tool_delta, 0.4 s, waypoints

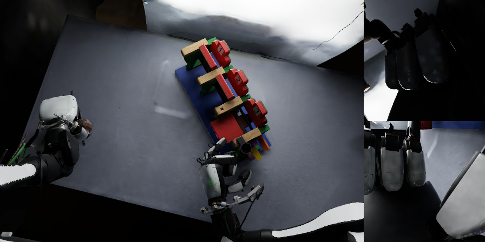R 153 865 109, 38 75 54, 61 23 -75, 89, tips 39 130 73, 43 12 81, 26 78 11, 41 75 -2, 54 74 -18. L -293 855 204, 52 84 15, -36 5 93, 28, tips 39 -98 75, 40 -43 78, 23 -72 15, 36 -75 1, 52 -72 -12. Camera 985, 0 97 24, 100 0 0

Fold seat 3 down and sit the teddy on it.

R500500500500500500505t500500500i500501500m500500500 L472476542505495502472
